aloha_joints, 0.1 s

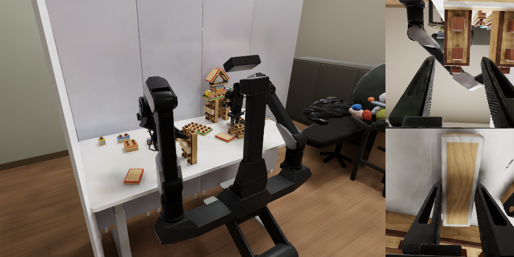R joints 2 135 -106 52 0 -10, 436 -311 19, 11 2 -99, 20 -98 0, 31. L joints -5 92 -53 45 -59 -94, 200 172 156, -5 -86 -51, 100 -5 -2, 51. Camera -638 602 613, 79 -45 -41, -49 -87 0
[-0.083, 1.608, -0.927, 0.794, -1.027, -1.643, 0.52, 0.041, 2.353, -1.858, 0.913, 0.006, -0.166, 0.32]

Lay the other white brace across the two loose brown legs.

[-0.083, 1.608, -0.927, 0.794, -1.027, -1.643, 0.53, 0.042, 2.300, -1.960, 1.045, 0.008, -0.147, 0.00]
